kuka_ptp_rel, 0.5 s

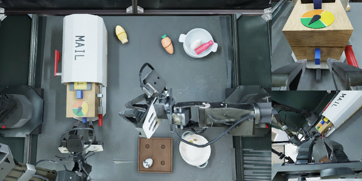R joints 2 -8 21 -22 19 70, 0 26 279, 8 84 -53, 67 -44 -60, 26. L joints -39 25 26 39 88 -152, -49 193 62, 86 4 -51, 4 -100 0, 37. Camera -8 0 851, 11 -1 -99, 0 -100 1

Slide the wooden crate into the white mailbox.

R: GRIP(26.4)
L: PTP_REL {A1 -0.06, A2 -0.13, A3 0.27, A4 0.23, A5 -0.08, A6 -0.28}
L: GRIP(0.0)
